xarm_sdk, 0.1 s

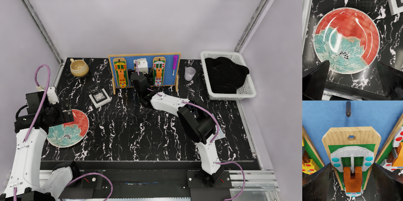R 498 14 160, 97 6 -23, 7 -100 4, 68. L 234 369 170, 60 18 -78, 27 -96 -1, 84. Camera -124 -21 889, 54 -2 -84, 0 -100 2
right.set_servo_cartesian([497.6, 13.5, 159.9, 169.1, -76.6, 14.7])
right.set_gripper_position(687)
left.set_servo_cartesian([234.0, 368.6, 170.3, -179.2, -39.1, 15.3])
left.set_gripper_position(846)

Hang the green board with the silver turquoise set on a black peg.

right.set_servo_cartesian([502.6, 19.4, 179.2, 176.0, -79.4, 8.1])
right.set_gripper_position(563)
left.set_servo_cartesian([234.0, 368.6, 170.4, -179.2, -39.1, 15.3])
left.set_gripper_position(850)
